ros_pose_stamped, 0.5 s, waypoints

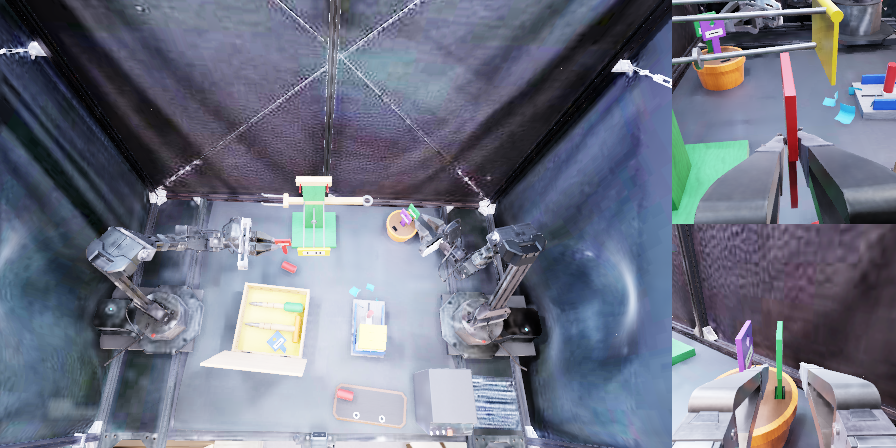R 322 -313 106, 82 57 -9, 57 -82 1, 26. L 198 142 160, 3 -100 -8, -100 -3 0, 4. Camera -228 18 1229, 42 -4 -91, 1 -100 5
right_pose: {position: {x: 0.3224, y: -0.3127, z: 0.1056}, orientation: {x: -0.703, y: -0.221, z: -0.646, w: 0.199}}
right_gripper: {position: 0.0257}
left_pose: {position: {x: 0.1981, y: 0.1419, z: 0.1603}, orientation: {x: 0.529, y: -0.512, z: 0.484, w: 0.473}}
left_gripper: {position: 0.0042}

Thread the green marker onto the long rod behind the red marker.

right_pose: {position: {x: 0.3406, y: -0.2951, z: 0.1032}, orientation: {x: -0.702, y: -0.225, z: -0.644, w: 0.203}}
right_gripper: {position: 0.0072}
left_pose: {position: {x: 0.1981, y: 0.1420, z: 0.1604}, orientation: {x: 0.528, y: -0.513, z: 0.484, w: 0.473}}
left_gripper: {position: 0.0000}
